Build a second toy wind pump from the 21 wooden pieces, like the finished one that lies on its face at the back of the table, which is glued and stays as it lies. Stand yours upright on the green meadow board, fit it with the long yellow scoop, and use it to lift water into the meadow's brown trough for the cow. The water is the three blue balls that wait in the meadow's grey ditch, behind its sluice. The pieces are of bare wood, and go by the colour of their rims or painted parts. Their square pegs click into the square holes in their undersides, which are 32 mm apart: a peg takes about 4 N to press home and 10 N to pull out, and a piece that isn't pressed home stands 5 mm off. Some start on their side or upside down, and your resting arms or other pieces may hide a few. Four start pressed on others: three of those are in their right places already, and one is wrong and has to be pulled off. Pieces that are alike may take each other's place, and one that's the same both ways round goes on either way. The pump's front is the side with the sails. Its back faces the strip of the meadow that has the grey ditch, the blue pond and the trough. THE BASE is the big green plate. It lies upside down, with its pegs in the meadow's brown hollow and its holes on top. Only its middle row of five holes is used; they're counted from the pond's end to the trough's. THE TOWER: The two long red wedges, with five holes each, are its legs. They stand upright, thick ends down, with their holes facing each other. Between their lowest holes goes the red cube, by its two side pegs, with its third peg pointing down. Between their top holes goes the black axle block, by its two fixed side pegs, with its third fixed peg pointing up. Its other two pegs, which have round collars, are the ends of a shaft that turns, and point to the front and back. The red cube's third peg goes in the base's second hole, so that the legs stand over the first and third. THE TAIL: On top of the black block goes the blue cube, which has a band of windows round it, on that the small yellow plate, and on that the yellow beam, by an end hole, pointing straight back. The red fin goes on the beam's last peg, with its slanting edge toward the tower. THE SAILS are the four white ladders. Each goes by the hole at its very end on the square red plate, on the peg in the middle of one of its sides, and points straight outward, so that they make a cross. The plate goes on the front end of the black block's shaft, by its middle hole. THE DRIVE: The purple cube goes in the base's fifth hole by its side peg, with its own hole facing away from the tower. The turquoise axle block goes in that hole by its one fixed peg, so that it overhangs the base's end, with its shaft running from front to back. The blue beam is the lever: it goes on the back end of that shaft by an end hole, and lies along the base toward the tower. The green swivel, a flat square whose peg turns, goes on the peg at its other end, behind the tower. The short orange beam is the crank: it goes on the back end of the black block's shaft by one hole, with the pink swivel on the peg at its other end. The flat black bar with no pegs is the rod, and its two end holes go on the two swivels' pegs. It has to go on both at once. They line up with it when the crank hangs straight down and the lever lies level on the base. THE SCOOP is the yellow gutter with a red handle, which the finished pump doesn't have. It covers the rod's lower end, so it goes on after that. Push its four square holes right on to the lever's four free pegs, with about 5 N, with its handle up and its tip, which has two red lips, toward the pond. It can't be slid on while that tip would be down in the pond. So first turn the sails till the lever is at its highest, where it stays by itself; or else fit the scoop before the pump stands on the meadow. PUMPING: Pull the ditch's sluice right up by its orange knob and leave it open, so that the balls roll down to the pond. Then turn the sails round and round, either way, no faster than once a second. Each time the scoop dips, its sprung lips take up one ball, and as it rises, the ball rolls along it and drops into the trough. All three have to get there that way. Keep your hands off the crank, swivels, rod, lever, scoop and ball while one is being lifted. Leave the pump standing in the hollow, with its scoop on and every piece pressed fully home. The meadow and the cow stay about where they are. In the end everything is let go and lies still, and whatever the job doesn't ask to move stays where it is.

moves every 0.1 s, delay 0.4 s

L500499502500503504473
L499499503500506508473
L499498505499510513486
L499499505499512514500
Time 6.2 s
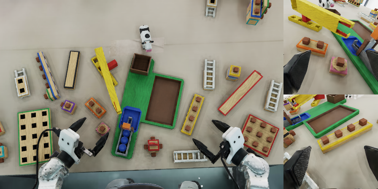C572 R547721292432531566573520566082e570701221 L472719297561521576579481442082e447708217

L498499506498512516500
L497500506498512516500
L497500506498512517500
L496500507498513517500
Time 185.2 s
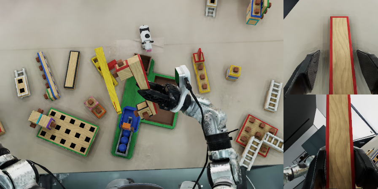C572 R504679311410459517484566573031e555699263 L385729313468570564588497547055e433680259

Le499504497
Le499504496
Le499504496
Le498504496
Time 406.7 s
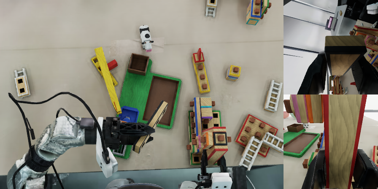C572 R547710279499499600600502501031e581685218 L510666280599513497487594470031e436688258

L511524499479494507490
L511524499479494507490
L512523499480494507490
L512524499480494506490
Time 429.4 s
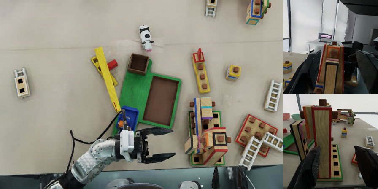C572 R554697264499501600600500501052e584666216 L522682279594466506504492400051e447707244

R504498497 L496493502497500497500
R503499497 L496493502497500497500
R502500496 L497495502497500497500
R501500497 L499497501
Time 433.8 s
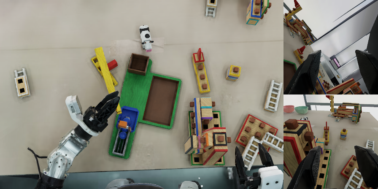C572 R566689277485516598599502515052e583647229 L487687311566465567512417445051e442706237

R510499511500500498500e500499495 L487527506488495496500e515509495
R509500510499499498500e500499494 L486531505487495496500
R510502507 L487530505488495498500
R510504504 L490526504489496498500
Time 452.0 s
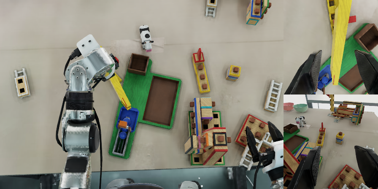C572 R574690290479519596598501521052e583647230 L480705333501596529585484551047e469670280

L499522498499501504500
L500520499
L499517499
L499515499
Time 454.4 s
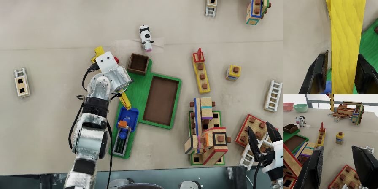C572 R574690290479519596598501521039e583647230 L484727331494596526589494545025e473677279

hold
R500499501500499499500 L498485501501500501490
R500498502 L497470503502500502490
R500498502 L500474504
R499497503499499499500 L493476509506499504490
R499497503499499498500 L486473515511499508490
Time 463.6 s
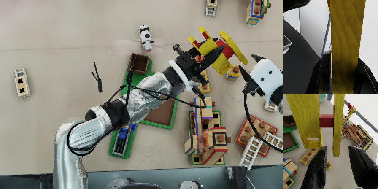C572 R562667322460542581572459556033e582651242 L545652330579484560444523580021e473649277

R498503508
R498503508
R498504508
R498504506
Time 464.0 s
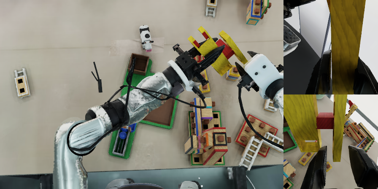C572 R561669325462544581572459556033e581652246 L545652330579484560444523580021e473649277

R499503504
R500502502
hold
hold
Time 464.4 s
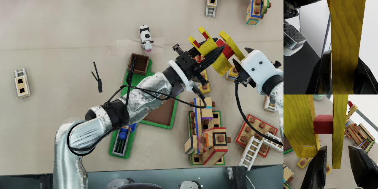C572 R560670328462544581572459556033e580654248 L545652330579484560444523580021e473649277

hold
hold
hold
hold
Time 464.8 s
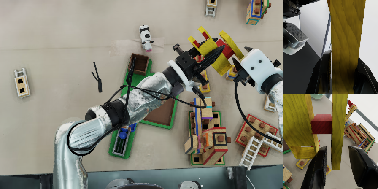C572 R560670328462544582573459555033e580654249 L545652330579484560444523580021e473649277

R499500500500500500467
R499500500500500500467
R499500500500500500482
R501500500500501500488
R501500500500501500488
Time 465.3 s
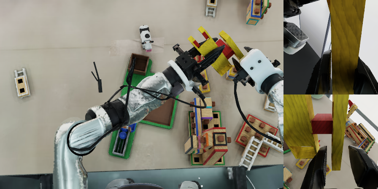C572 R560671329463544582572459555025e580654249 L545652330579484560444523580021e473649277

R501500500500501500488
hold
hold
hold
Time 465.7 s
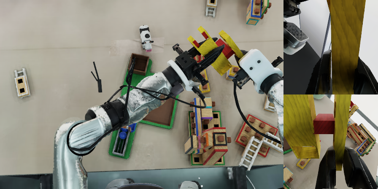C572 R559671328462544581572459556012e580654249 L545651330579484560444523580021e473649277

hold
L501500500500500501521
L501500500500500501521
L501500500500500500516
R498499499
R498499499
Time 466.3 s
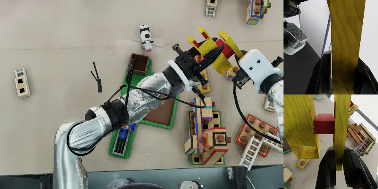C572 R559671328463544582572459555012e580654249 L545652330579484560444523580023e473649277

hold
hold
L487504493
L475508485498500499500
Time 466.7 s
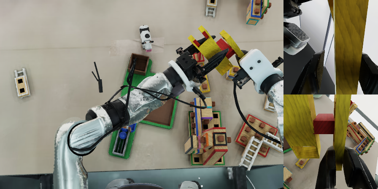C572 R560671328464545582573459555012e580654249 L545652330579484559444523580041e473649277

L481510485
L484516484493502499500
L480522485489502497500
L479521488489501496500
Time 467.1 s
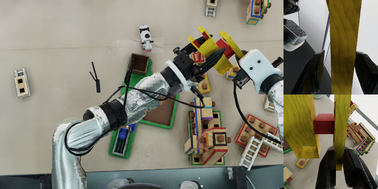C572 R560671328463545582572459555012e580654249 L542651330577483561443524579041e471649277

L483525490486502495500
L482527492482502494500
L480528492479502492500
L482527490478502491500
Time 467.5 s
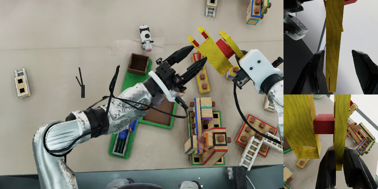C572 R560671328463545581572459555012e580654249 L533656325577486562444533576041e461649276

L485526487478503491500
L485523485478503491500
L487520481478503490500
L489517479478504490500
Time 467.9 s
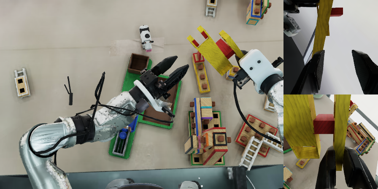C572 R560671328463545581572459555012e580654249 L525665324575492565447552567041e454653275

L492513475479505489500
L493510473479505489500e480510487
L497505469478506489500
L500499467479507489500
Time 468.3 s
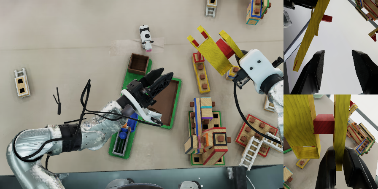C572 R560671328463545582572459555012e580654249 L518672321574499567453571553041e447656273

L505492464479509490500
L507489463479510490500
L511481463479511490500
L514476463479512491500
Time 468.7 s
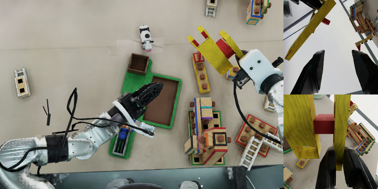C572 R560671328463544582572459555012e580654249 L513676314576506565464587534041e440659268

L516471468478512492500
L516469473477512493500
L514469481477510493500
L511469488476508494500
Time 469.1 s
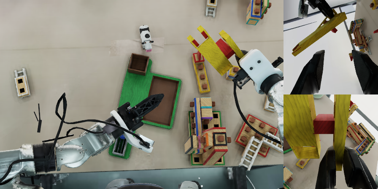C572 R560671328463544582572459555012e580654249 L515670303582510556480597512041e435656262

L509473493476507494500
L508475495476506494500e507499508
L506478497476506494500e507501508
L504479498477505494500
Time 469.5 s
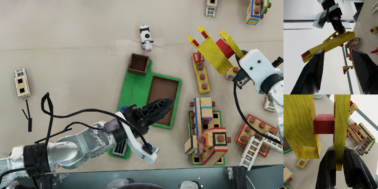C572 R560671328463544582572459555012e580654249 L519660296588514545488599493041e435652260

L502481500477505495500
L502482498477505495500
L501484499476505494500
L501486499476505494500
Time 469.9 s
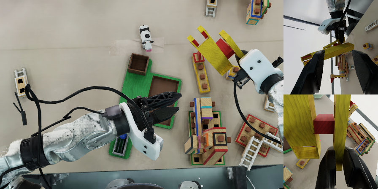C572 R560671328463544582572459555012e580654249 L522650295592520533494593463041e438650263

L500488499477505494500
L499488499477505495500
L499489499477506495500
L499489499477506494500
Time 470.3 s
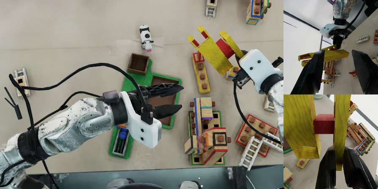C572 R560671328463544582572459555012e580654249 L523644295595521523497580440041e440649264

L498490500477506494500
L497491500478506494500
L496492500478506494500e505506507
L495491500478507493500e505507507
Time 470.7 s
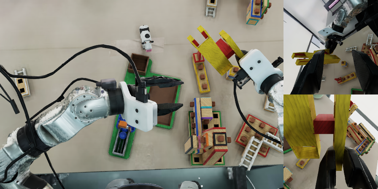C572 R560671328463544582572459555012e580654249 L522640295597520513498561421041e442648266

L495492500477507493500
L494491500478507493500
L494493501477507494500
L493493501477507494500
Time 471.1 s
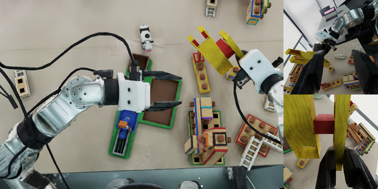C572 R560671328463544582572459555012e580654249 L521637295599515502496538408041e444649268

L493494502477507493500
L493494502478507492500e505511507
L492495502478507492500e506512508
L491493501480507493500
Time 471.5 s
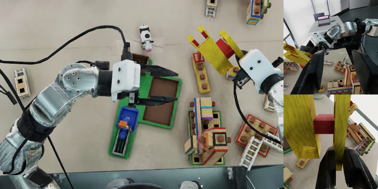C572 R560671328463544582572459555012e580654249 L519633296600506493492513401041e445650270

L493493499487505495500
L495496500489505495500
L495497499488505495500e505510506
L495497500488505495500e506511507
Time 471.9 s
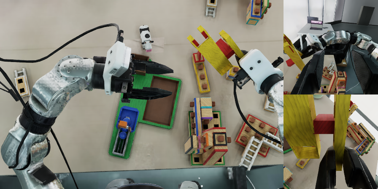C572 R560671328463544582572459555012e580654249 L516632298599494487486487402041e447653272

L495497500489504496500
L494497502490503496500
L496499501493503498500
L499499498496503498500
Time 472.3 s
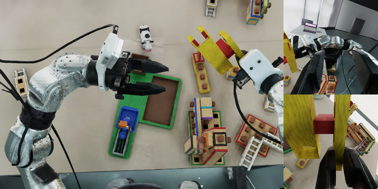C572 R560671328463544582572459555012e580654249 L514630299598487484481475405041e448654273

L501500496e504505503
L502499495e504505503
L502500497
L501501498
